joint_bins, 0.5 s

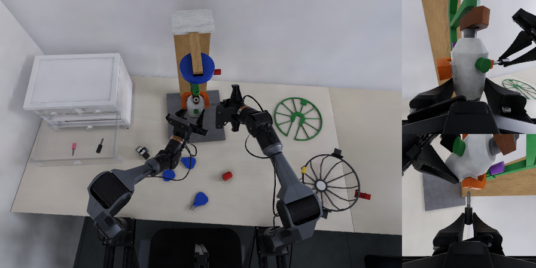R joints 15 98 -90 9 40 -85, 445 -87 280, 63 36 -69, 71 9 70, 16. L joints -43 105 -52 -23 -50 15, 433 27 242, 93 -37 -1, -37 -93 1, 58. Camera -6 -3 1088, 37 0 -93, 6 -100 2

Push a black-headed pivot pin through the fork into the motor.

128 128 126 128 129 128 28 128 128 128 128 128 128 139
